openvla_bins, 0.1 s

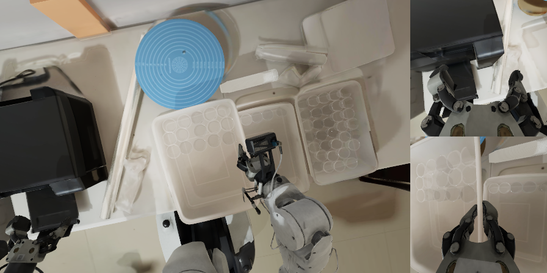R 111 30 546, -37 -62 69, 93 -26 26, 7. L -461 231 521, 2 -82 58, 100 3 0, 120. Camera 710, 0 4 -100

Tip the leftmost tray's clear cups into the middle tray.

136 123 127 131 128 127 0 128 128 128 128 128 128 255
